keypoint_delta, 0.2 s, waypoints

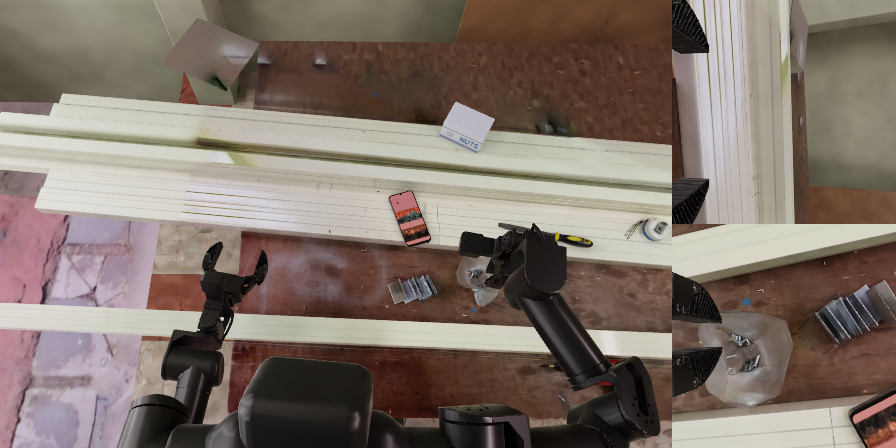R 392 1144 315, -1 100 0, 22 0 98, 21. L -239 1168 408, 20 26 94, 98 -1 -20, 105. Camera 1298, 0 93 37, 100 0 0

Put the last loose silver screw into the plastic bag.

R536488450498500506506500494
